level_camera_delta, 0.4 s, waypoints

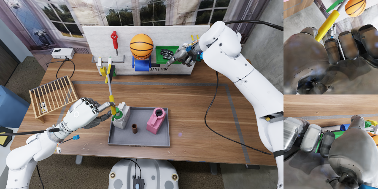R 134 554 504, -48 85 -23, -46 -47 -76, 63, tips -64 -123 237, -62 -200 238, -27 -138 139, -6 -140 136, 14 -147 129. L -117 550 273, 65 49 58, 23 -86 46, 16, tips -57 143 235, -58 170 236, -27 136 142, -7 138 139, 12 145 130. Camera 853, -1 85 52, 100 1 0

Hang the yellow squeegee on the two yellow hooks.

R489496423461507543496i500500500 L612487447507519492484t500500500
